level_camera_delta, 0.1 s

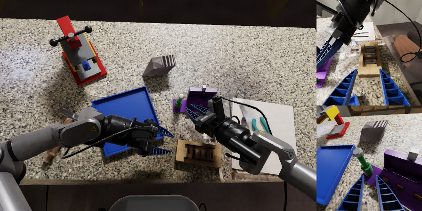R 170 786 278, -58 49 66, 81 23 54, 24. L 80 752 137, 91 38 -15, -16 0 -99, 47. Camera 848, 5 94 35, 100 -6 0

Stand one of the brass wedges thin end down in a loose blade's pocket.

R503498507483520486499 L488493502501501503499
